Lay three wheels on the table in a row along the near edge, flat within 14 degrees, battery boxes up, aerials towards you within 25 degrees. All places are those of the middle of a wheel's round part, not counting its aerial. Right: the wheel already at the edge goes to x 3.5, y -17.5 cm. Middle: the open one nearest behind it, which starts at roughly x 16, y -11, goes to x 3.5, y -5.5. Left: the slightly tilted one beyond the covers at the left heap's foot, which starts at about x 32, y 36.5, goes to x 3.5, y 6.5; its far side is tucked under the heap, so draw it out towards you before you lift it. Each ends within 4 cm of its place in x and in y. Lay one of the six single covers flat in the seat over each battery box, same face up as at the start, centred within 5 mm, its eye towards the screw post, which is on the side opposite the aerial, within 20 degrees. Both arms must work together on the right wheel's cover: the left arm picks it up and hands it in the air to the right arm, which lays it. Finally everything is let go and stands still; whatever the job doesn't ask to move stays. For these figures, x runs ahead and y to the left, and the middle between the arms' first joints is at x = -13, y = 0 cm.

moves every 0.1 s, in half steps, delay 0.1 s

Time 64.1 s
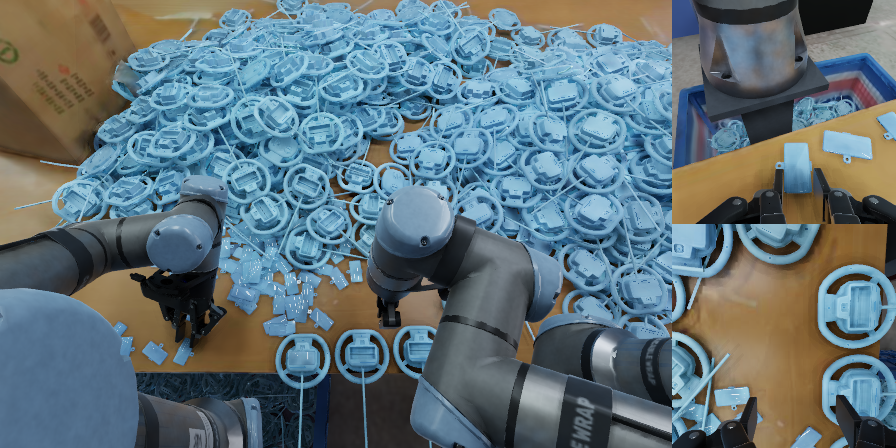C564 R521666293500600500501500400067 L426687276477571433406500533029

L496504492
L497506493
L498506496
L498508496
L498508496
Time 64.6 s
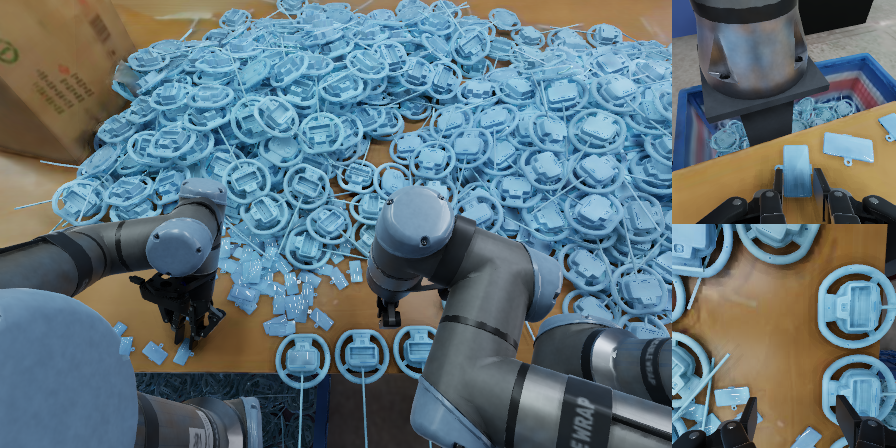C564 R521666293500600500501500400067 L426687275476571434406500533029

L499508497
L499506497
L499504497
hold
hold
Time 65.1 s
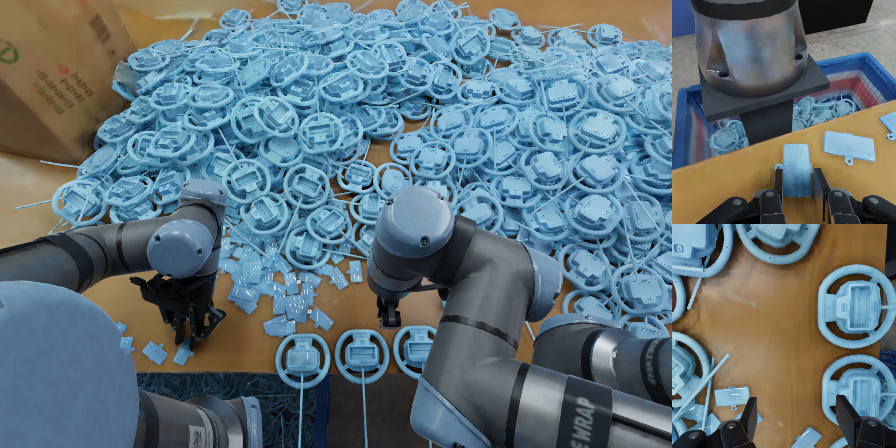C564 R521666293500600500501500400067 L426688275476571434406500533029

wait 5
L500500500500500500471
L500500500500500500471
L500500500500500500471
hold
L500500500500500500477
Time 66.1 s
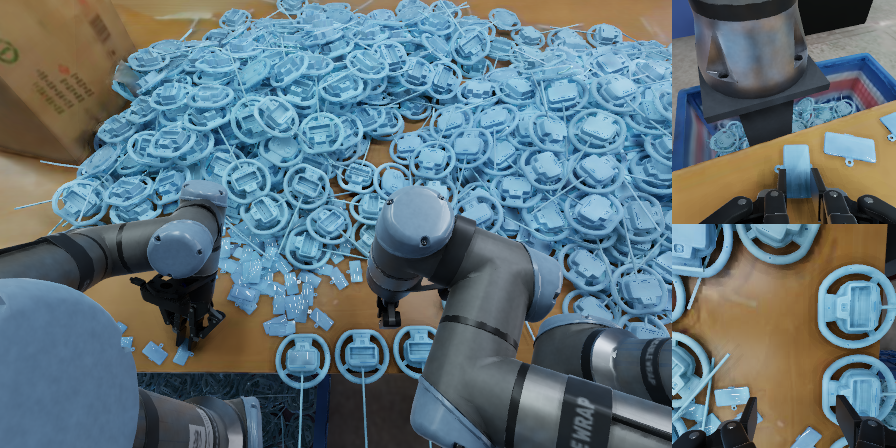C564 R521666293500600500501500400067 L426688274476571433406500534023

L500500500500500500477
L500502500500500500477
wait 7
L517484504500490500490
L533468508502482501490
L562450515502466501490
L586436518502452501490
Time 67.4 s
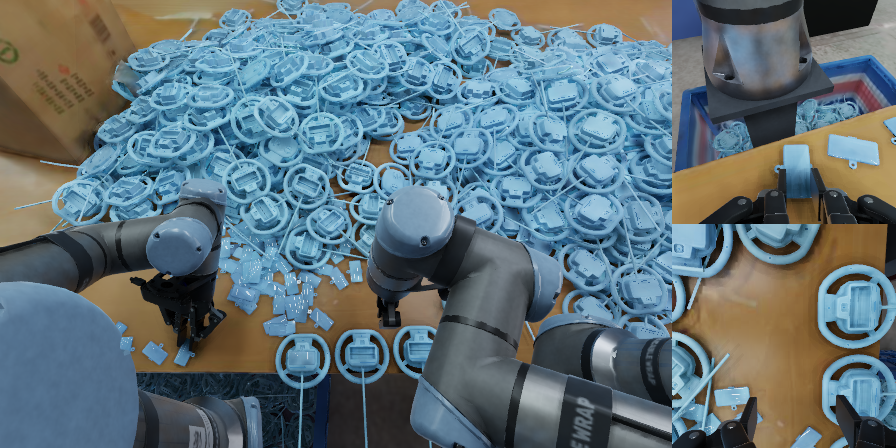C564 R521666293500600500501500400067 L427687274479570432405500531023

L603428522500442500490
L613424524500436500490
L618422525500434500490
L619422523500434500490
L620422524500432500490
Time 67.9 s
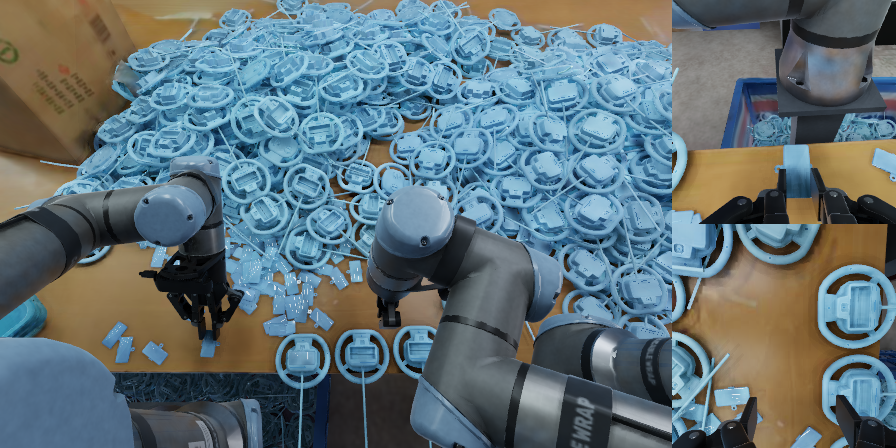C564 R521666293500600500501500400067 L442677277499570429400500502023

L620422524500432500490
L616424524500434500490
L610428525500438500490
L583446519500454500490
L556462513500470500490
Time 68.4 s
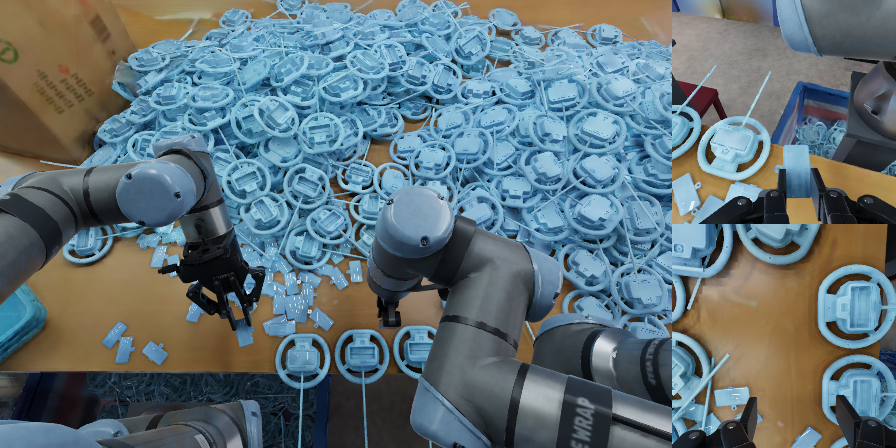C564 R521666293500600500501500400067 L460666281523571433405500468023

L532478509500482500490
L516488505500492500490
L508494503
L503496502
hold
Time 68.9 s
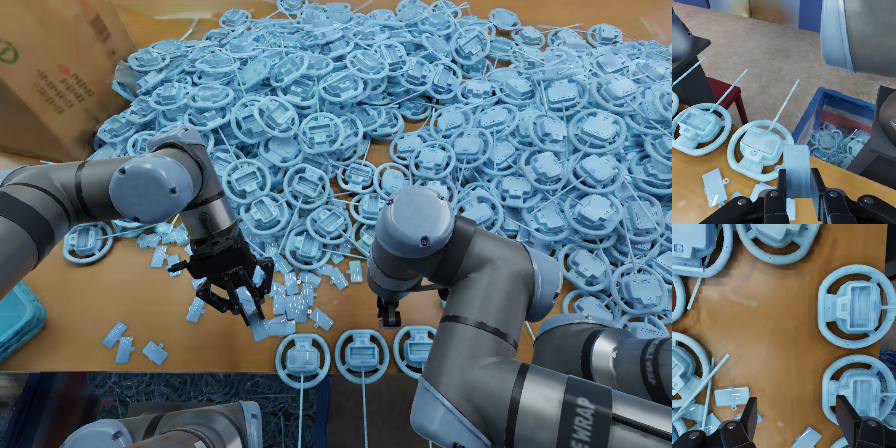C564 R521666293500600500501500400067 L465662282530570435409500458023

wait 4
L502504501502498501490
L507508504502494504490
L516518508506488506490
L527526513508480510490
L539536521510470514490
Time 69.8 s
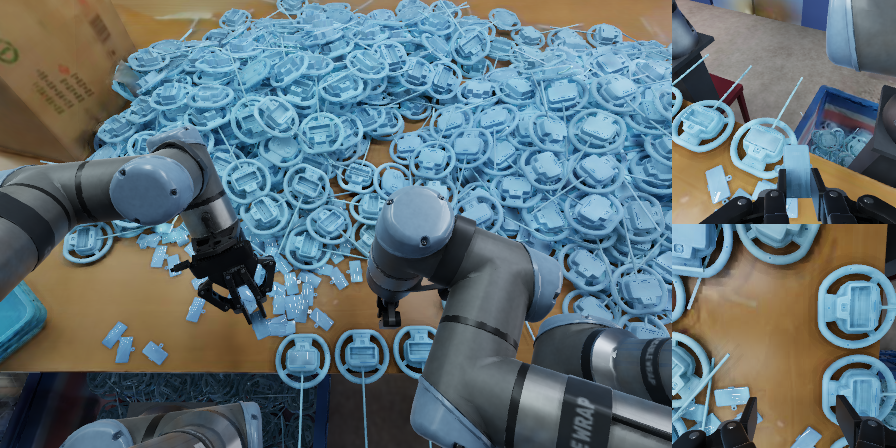C564 R521666293500600500501500400067 L466663283530572437410499456023

L551544529512462515490
L561548535513454516490
L570550539515446517490
L578548542516440515490
L587546543516436513490
